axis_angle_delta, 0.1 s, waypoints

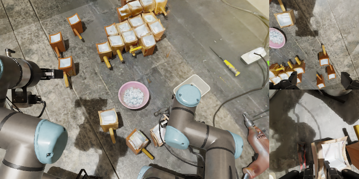R 293 -183 154, 0 0 -100, -40 91 0, 24. L 379 284 443, 50 0 -87, -1 100 0, 88. Camera 29 4 1024, 45 -3 -89, -2 -100 2

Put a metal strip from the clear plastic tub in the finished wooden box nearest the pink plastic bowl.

right position: 2.8 -2.0 0.0; rotation: 0.00 0.00 -1.00 4.9; gripper: 2.4
